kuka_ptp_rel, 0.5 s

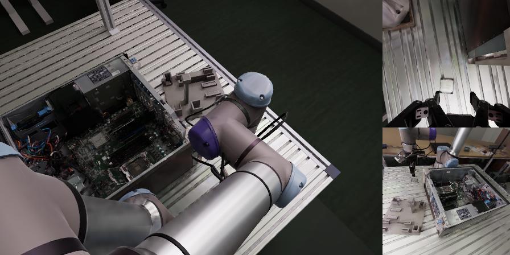R joints 6 -105 139 -123 -89 17, 169 -296 97, 0 0 -100, 98 -18 0, 62. Camera -10 5 824, 38 -31 -87, -62 -79 1

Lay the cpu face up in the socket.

PTP_REL {A1 -0.13, A2 -0.03, A3 0.18, A4 -0.15, A5 0.00, A6 0.04}
GRIP(62.5)
